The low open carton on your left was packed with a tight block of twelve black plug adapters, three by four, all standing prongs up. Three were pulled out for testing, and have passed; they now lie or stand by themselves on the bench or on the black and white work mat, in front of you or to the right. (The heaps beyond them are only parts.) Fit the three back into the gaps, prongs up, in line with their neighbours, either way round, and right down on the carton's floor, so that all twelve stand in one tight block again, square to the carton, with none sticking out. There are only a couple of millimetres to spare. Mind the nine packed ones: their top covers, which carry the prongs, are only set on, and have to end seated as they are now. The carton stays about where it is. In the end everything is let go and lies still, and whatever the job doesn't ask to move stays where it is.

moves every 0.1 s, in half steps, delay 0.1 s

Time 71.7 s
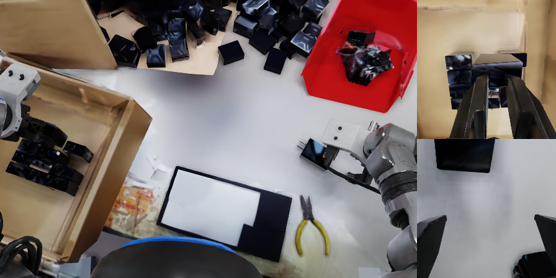C570 R577673304506599515543484589081e569610255 L426650306512596524595497468014e430603259

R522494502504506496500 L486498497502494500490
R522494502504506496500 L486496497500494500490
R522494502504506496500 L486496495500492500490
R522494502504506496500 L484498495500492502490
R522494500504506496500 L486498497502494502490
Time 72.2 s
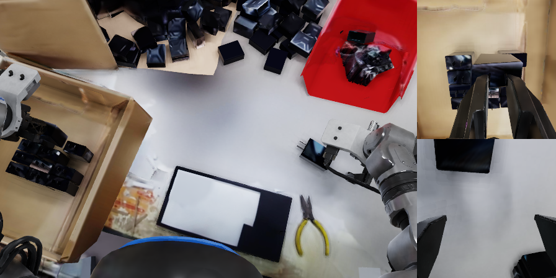C570 R577673304506599515543484589081e569610255 L426650306512596524595497468014e430603259

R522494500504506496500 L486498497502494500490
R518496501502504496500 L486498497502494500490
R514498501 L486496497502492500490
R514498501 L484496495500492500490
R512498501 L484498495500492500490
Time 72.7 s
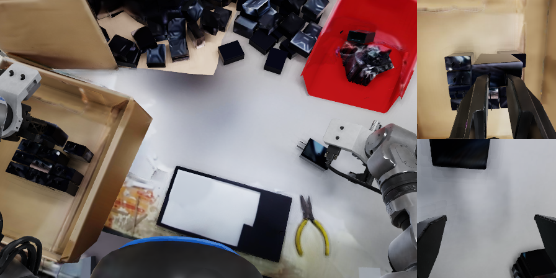C570 R578673304507599516543483588081e569610255 L426649306512596524594497467014e430603259

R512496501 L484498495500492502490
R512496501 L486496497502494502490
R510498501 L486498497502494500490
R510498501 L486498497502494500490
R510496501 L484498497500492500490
